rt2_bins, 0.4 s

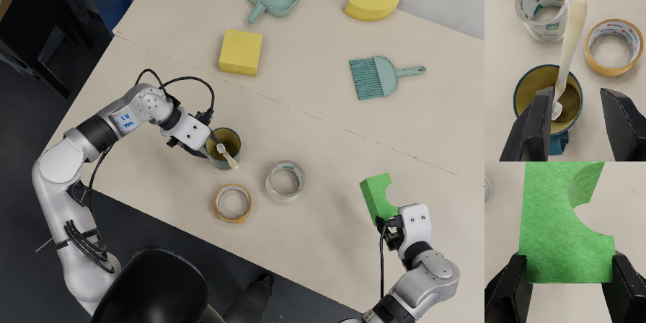R 374 -282 129, 55 50 -67, 67 -74 -1, 41. L 316 110 163, 3 -67 -74, -98 14 -16, 33. Camera 134 -65 928, 24 13 -96, 47 -88 0

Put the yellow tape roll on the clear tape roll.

0 128 128 128 128 128 128 255 75 100 85 155 141 128 154
